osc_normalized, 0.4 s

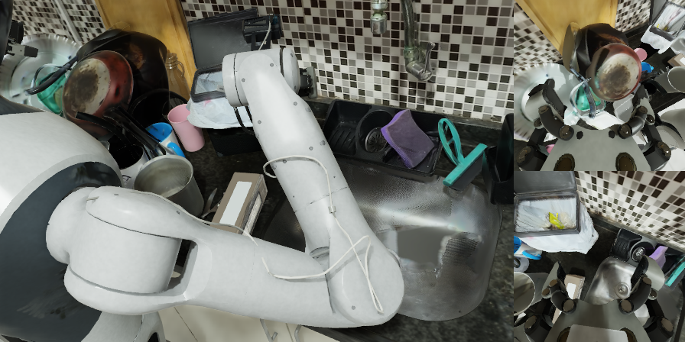R 472 -157 235, 70 37 -61, 47 -88 0, 121. L 357 445 335, 75 -31 -58, -39 -92 -1, 121. Camera -140 -598 731, 54 50 -68, 51 -83 -21

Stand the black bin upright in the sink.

[0.197, 0.295, 0.014, -0.055, 0.097, 0.031, -0.33, 0.000, 0.000, 0.000, 0.000, 0.000, 0.000, -1.00]
